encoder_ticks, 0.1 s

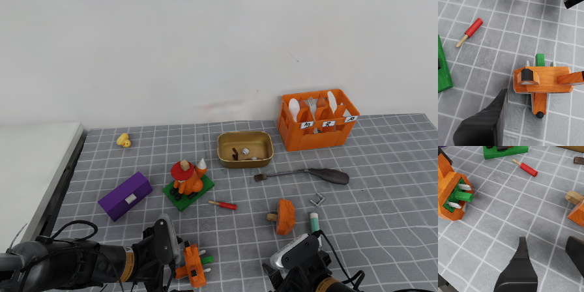R joints 77 103 -13 44 -44 -3, 170 -64 51, 58 43 -70, 54 -84 -7, 50. L joints -11 86 -11 85 -32 -34, 163 140 62, 17 -57 -80, -96 -29 0, 99. Camera 11 42 616, 66 2 -75, -1 -100 -3
2926,3224,1900,2547,1550,2019,50,1919,3024,1928,3014,1687,1663,99

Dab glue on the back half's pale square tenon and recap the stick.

2964,3232,1920,2682,1528,2006,50,1919,3024,1928,3014,1687,1663,99
